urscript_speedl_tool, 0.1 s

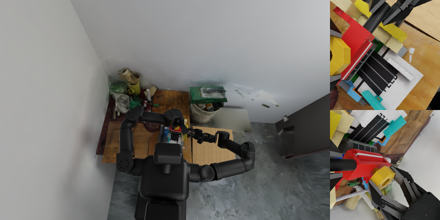R 225 1210 431, -85 31 43, 13 -66 74, 23. L 123 1170 456, 0 100 0, -89 0 -46, 52. Camera 1424, 2 88 47, 100 -2 0

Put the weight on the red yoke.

speedl(in_tool([0.000, 0.000, 0.000, 0.00, 0.00, 0.00]), a=5) # right
rq_move(203) # right
speedl(in_tool([-0.007, -0.004, 0.007, 0.00, -0.01, 0.05]), a=5) # left
rq_move(172) # left
